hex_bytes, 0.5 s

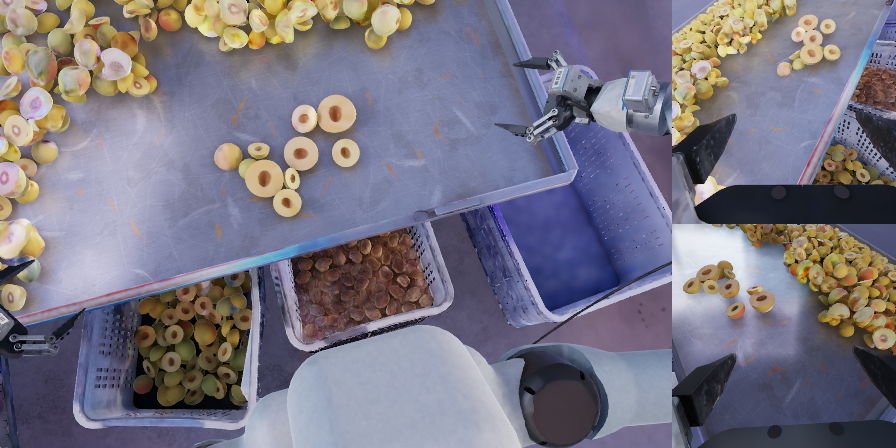R 279 814 456, -73 56 40, 30 -27 91, 101. L -409 802 136, 48 52 70, 72 23 -66, 101. Camera 1438, 0 96 27, 100 0 0

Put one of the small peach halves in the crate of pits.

92D7C2B638C071D66B0008E8912A4F59775096C01B
